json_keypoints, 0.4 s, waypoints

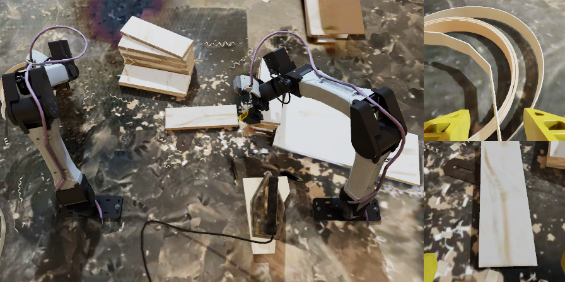R 313 -70 109, -5 76 -65, 100 6 -1, 94. L 462 629 39, 27 79 -56, 94 -33 -1, 41. Camera -179 6 962, 39 1 -92, 1 -100 -1
{"right": {"points": [319.7, -161.1, 187.0, 256.3, -73.7, 109.4, 370.4, -66.9, 108.2]}, "left": {"points": [429.7, 534.8, 105.5, 491.0, 618.8, 38.3, 433.3, 639.3, 39.1]}}

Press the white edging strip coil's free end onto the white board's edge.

{"right": {"points": [319.9, -160.9, 187.3, 256.6, -73.6, 109.6, 370.7, -66.8, 108.4]}, "left": {"points": [428.5, 533.7, 108.4, 470.1, 624.8, 41.6, 451.2, 631.4, 41.9]}}
